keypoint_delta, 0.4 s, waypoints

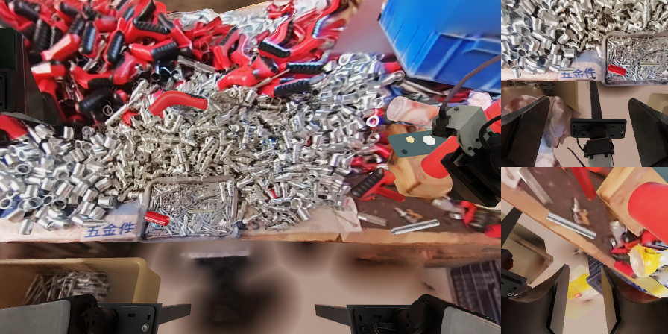R 394 388 177, -6 94 32, 74 -18 65, 35. L -343 245 227, 1 88 48, 100 -1 1, 87. Camera 598, -1 87 50, 100 1 0

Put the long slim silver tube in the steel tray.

R525595490526507471472504494
